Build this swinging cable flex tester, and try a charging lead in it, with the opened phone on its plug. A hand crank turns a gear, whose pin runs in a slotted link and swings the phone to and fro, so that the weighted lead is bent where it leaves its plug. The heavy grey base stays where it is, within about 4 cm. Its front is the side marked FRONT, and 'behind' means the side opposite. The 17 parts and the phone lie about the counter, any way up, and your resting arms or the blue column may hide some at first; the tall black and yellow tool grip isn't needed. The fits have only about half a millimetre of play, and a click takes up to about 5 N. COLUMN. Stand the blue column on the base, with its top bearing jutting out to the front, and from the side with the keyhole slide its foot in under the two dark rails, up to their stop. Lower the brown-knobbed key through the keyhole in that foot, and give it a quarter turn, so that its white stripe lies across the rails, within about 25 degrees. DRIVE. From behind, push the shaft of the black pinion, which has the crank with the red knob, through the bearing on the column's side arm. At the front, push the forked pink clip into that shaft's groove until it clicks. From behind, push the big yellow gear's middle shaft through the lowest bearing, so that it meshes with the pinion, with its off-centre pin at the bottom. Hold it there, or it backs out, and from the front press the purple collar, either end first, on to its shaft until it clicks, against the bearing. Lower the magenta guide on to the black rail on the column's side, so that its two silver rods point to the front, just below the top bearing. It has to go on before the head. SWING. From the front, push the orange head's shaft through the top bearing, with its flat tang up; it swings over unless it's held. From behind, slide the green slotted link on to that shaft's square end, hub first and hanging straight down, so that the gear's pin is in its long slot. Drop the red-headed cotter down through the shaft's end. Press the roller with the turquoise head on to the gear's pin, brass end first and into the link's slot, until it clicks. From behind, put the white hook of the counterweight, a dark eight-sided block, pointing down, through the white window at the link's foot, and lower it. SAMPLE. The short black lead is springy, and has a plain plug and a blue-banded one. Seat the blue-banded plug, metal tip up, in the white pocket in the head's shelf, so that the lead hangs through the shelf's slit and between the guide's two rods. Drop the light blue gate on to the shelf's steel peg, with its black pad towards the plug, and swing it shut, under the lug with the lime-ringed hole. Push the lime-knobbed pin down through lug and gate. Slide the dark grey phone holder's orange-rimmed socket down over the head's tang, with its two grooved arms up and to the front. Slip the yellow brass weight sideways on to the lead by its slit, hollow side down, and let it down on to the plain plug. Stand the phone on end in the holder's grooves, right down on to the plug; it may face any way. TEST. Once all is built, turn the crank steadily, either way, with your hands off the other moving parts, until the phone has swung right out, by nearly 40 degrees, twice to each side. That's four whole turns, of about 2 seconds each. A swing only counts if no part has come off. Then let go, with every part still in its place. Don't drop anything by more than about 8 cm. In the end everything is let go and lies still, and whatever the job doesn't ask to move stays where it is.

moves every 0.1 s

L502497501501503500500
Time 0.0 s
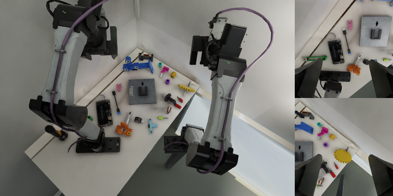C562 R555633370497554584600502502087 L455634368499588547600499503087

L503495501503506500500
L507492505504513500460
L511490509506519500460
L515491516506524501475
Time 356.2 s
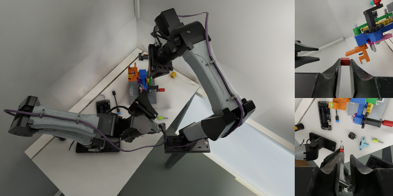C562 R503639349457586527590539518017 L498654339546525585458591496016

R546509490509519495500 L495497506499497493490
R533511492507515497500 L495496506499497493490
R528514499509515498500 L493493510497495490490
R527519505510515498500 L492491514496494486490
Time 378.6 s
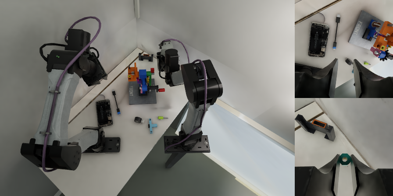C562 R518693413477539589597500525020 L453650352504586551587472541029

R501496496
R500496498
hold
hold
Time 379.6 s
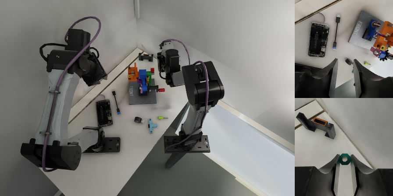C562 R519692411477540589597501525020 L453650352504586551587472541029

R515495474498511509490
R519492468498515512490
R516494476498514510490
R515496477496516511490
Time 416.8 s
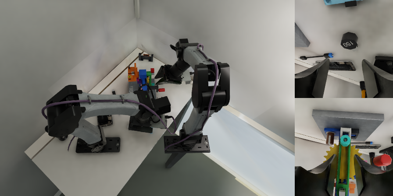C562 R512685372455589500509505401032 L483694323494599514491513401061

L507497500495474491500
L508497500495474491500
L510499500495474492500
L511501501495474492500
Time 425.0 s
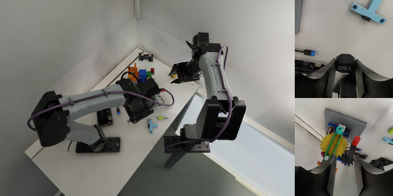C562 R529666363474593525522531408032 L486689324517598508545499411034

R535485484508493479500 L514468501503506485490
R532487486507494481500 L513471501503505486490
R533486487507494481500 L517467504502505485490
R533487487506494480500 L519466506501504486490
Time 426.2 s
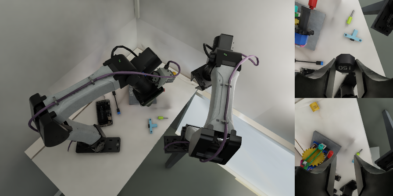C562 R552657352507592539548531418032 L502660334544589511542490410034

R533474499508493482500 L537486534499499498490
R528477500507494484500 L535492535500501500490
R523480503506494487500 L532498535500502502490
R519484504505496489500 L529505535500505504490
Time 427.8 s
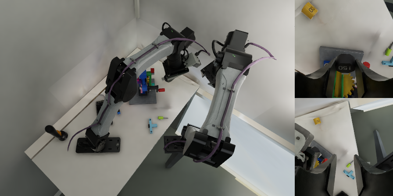C562 R562650353519586547558529424032 L527680373522597501517498401034

L487550515500512514490
L485547511499511513490
L483544506498508512490
L482542504498506511490
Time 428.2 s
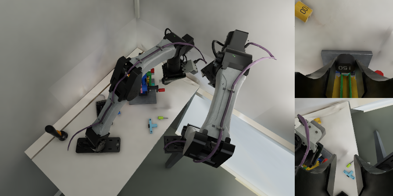C562 R562649353519586548558529424032 L524689374513599497508496400034

L483539502498504510490
L487533504500503508490
L489528505500502507490
L489526504500501506490
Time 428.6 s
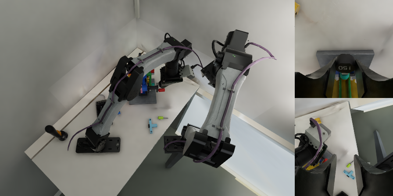C562 R562649353519586548558529424032 L521694372508600495505494400034

L488525503500501506490
L487525502500500506490
L489520503501500505490
L489516505501500504490
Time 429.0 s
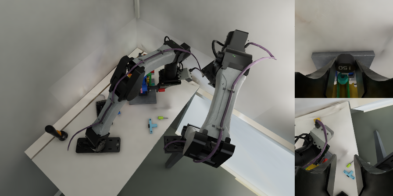C562 R562649353519586548558529424032 L519697371505600493505492400034

L489513505502500503490
L490511505502501503490
L491509505502501503490
L493505505502501502490
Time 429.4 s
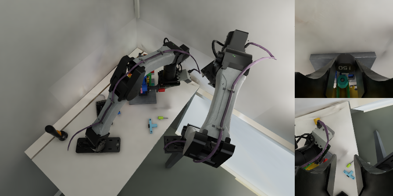C562 R562649353519586548558529424032 L518699371504600492505492400034

L493504505502500502490
L493504505502500502490
L493504505502500502490
L494503505
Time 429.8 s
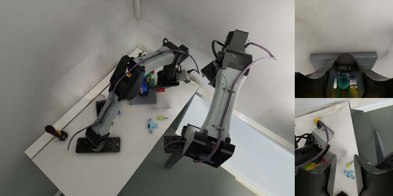C562 R562649353519586548558529424032 L517700371503600492506492400034

L497502504
L499500502
hold
hold
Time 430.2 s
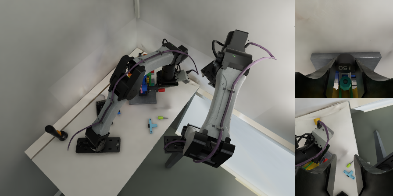C562 R562649353519586548558529424032 L516701372502600493505493400034

L501497500
L501497500
L501497500
L501497500
L501497500
L501497500
L501498500
L501498500
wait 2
L498499499500500501490
L495498499500499502490
L493498499
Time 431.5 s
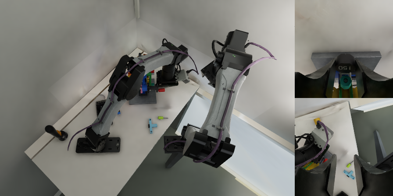C562 R562649353519586548558529424032 L516701372502600494505494400035

L493498499
L493499499
L493501498
L493503498499499503490
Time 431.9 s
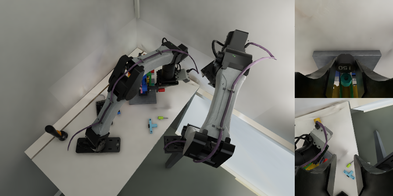C562 R562649353519586548558529424032 L516699373503600495505495400035

L493503498499499503490
L493503498499499503490
L493503497499499503490
L494503497
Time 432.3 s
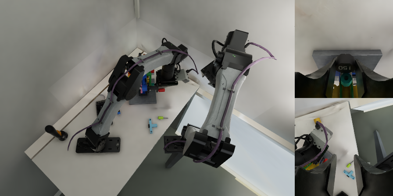C562 R562649353519586548558529424032 L515700373501600495506495400035

L496502498
L498500498
L498500499
L498500499
hold
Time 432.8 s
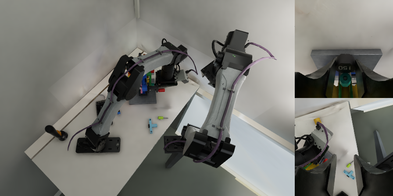C562 R562649353519586548558529424032 L514700372500600495506495400035

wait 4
L500500500
L498500501
L496500501
L495500501
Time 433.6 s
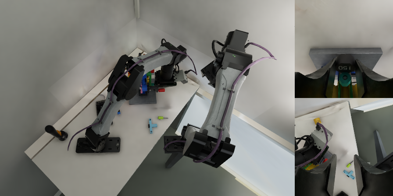C562 R562649353519586548558529424032 L513701372499600494507494400035

L496499502
L497499502
L500499503
L502499503
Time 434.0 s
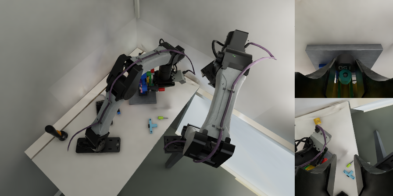C562 R562649352519586548558529424032 L510700371498600493508493401035

L504500504502501498490
L505500504502501498490
L505500504502501498490
L505500504502501498490
L505500504502501498490
L505500504502501498490
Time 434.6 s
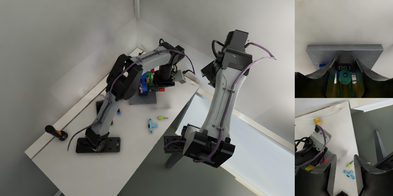C562 R562649352519586548558529424032 L511700372499600493508493401035

L504499503
L503499502
L502499502
hold
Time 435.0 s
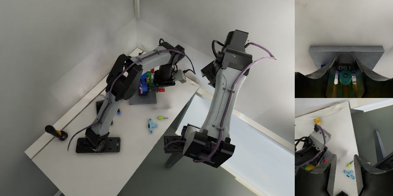C562 R562649352519586548558529424032 L511700372500600494508494400035

hold
hold
L499500500
L497500500
L496499500
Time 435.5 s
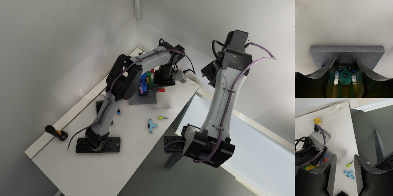C562 R562649352519586548558529424032 L511700372500600495507495400035

L494500499500500499490
L495500499
L495500500
L498502501
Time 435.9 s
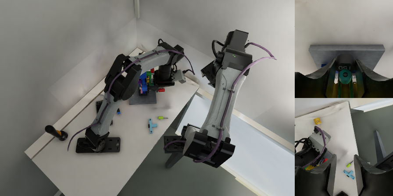C562 R562649352519586548558529424032 L511700372501600496506496400035

L497504500
L497506499
L498507499
L498507500
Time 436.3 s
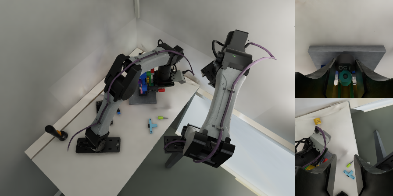C562 R562649352519586548558529424032 L511701372501600496506496400035

L499507500
L498507499
L498506499
L498505499
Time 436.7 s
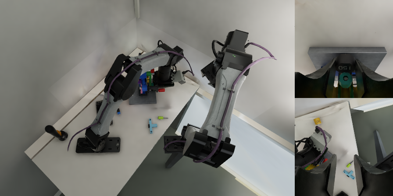C562 R562649352519586548558529424032 L511702372501600496506496400035

L498504499
L498504499
L498504499
L498503499
L499503499
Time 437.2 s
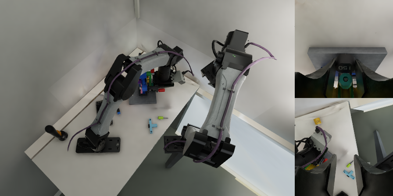C562 R562649352519586548558529424032 L510702372501600496506496400035

L499502499
hold
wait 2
L500500500500500500514
L500498501501500500508
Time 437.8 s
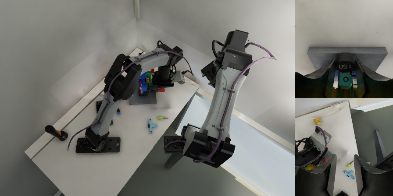C562 R562649352519586548558529424032 L510702372501600496506496400040

L500498501501500500505
L500498501
L500498501
L500498501
L500498501
hold
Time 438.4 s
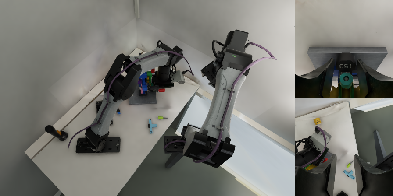C562 R562649352519586548558529424032 L510702372501600496506496400042

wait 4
L502497499
L503494498
L505484498
L508473499
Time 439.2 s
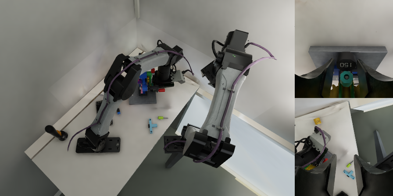C562 R562649352519586548558529424032 L511700373502600497507497400042

L512463499500500499500
L512461496499500498500
L513465490499501497500
L515468484498501495500
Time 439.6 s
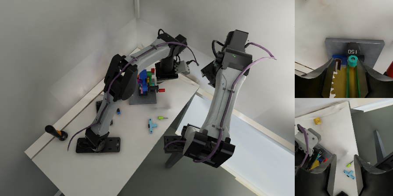C562 R562649352519586548558529424032 L515688377507600502506502400042

L517465482500501492500
L521457481501500487500
L521455482502500485500
L517452483503499483500
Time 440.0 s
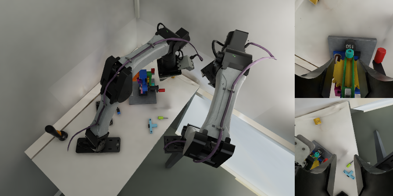C562 R562649352519586548558529424032 L518676375517598507506507400042

L514453483503498483500
L512456483503498483500
R496498499501498501500 L505460482503496484500
R491496498502496502500 L501464484503495484500
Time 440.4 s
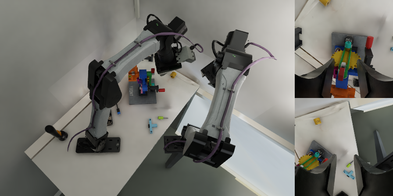C562 R562649352519586548558529424032 L517661371529594516511513401042

R488494497503494503500 L499465486504494483500
R480490496505491504500 L495464489505494483500
R474487495506488505500 L492465491506493483500
R470485495507485506500 L489466493506493483500
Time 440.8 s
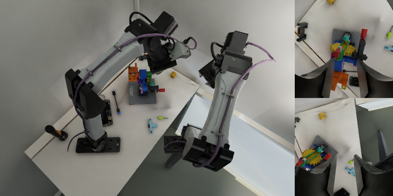C562 R557646351513584553561535429032 L511649365540588525518519404042

R477489496505488505500 L496478498504494487500
R476490498505487505500 L495479498504494488500
R474490499505486506500 L492481498505493488500
R469487499507484506500 L483478496506492488500
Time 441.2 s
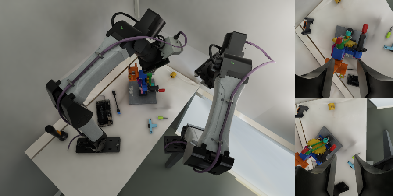C562 R551643350503582558566541438032 L504642362545583532526522406042

R476489499506487505500 L489479499505494489500
R475488500506487505506 L488476500507493489500
R473487502507486506506 L485481501507492490500
R469486503508484506500 L478482499508490490500
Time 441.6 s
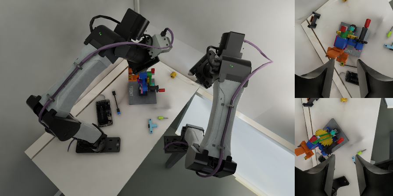C562 R544640349493578562571548448037 L495635359548577541534526410042

R476488502506487505500 L486483502507492491500
R475486504507487505500 L485480503509491491500
R472485506507486506500 L482482504509490491500
R466484507508484507500 L474483504510487492500
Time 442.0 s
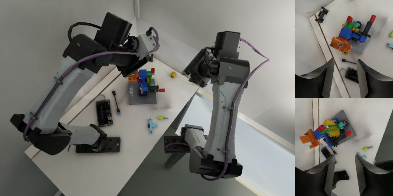C562 R536637349481575563575553460037 L486630355549571551544531415042

R462482510509484507500 L469480502511486491500
R460480513509484507500 L468479502512486492500
R460479515509485507500 L470482503512486493500
R460479518508487506500 L470486504509485496500
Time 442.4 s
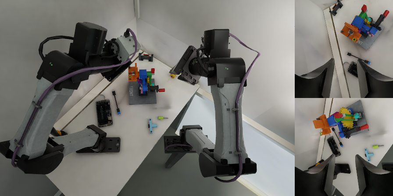C562 R524633348466570562578558477037 L473625351544562565557537426042

R459481520507488506500 L468488504507485498500
R459484523506489504500 L466489504506484499500
R460488526506492502500 L464495500504484501500
R459489527506493500500 L464498496503484503500
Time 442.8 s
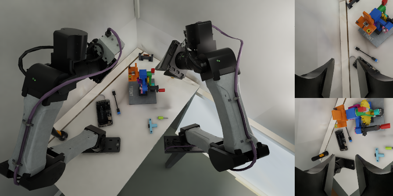C562 R510630350454568557579561491037 L460622349532556576569541440042

R459489527506494500500 L464502496502485504500
R459492529506496498500 L466507497502485504500
R459496530506496497500 L467510498503485504500
R459497528507496496500 L471512498503487504500
